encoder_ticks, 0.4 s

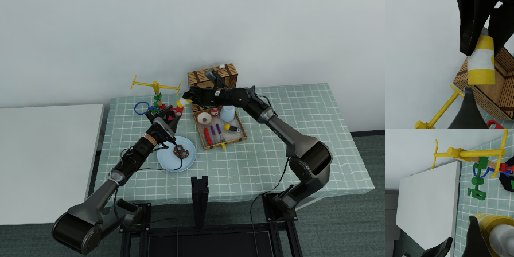R joints 36 94 -88 36 37 23, 347 43 330, 46 73 -50, 5 -59 -81, 34. L joints -24 63 -33 27 -25 19, 297 106 309, 79 -61 -4, -45 -54 -72, 44. Camera -155 49 981, 50 -1 -87, -7 -100 -2
2460,3119,1046,2456,2474,2305,34,1770,2765,1676,2354,1760,2263,44

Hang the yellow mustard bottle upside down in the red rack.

2460,3119,1046,2456,2474,2305,0,1753,2837,1630,2280,1746,2334,45
